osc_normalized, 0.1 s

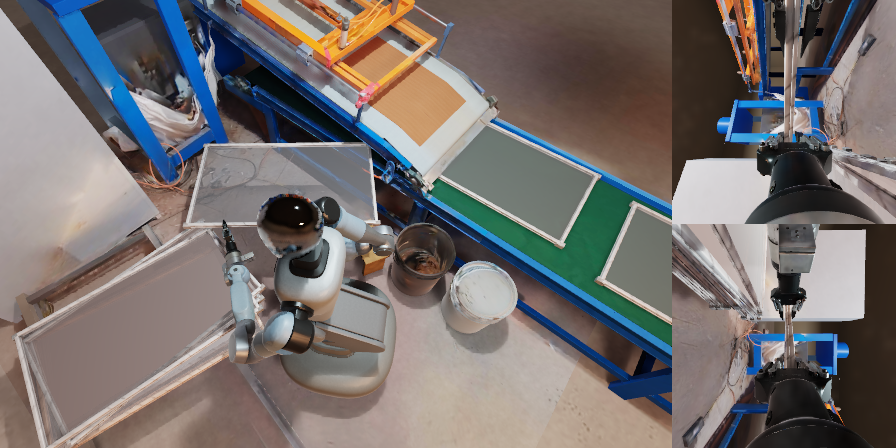R 348 -353 525, 89 -45 -1, 1 0 100, 27. L 508 -319 525, 53 -85 0, 0 0 -100, 27. Camera -175 440 1947, 10 -51 -85, -98 -18 0

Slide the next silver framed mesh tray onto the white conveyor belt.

[0.000, 0.000, 0.000, 0.000, 0.000, 0.000, 1.00, -0.001, -0.001, -0.002, 0.000, 0.000, 0.000, 1.00]
